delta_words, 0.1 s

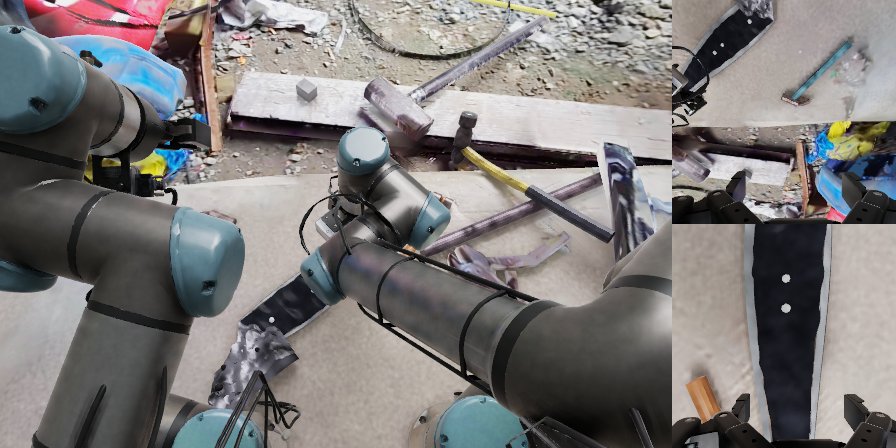R 35 886 412, 1 100 0, -65 1 76, 87. L -237 534 391, -2 89 46, -100 -1 -4, 88. Camera 942, -1 89 45, 100 1 0

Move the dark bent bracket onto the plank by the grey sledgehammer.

R down 4 near 1 tipaway 0 open 1
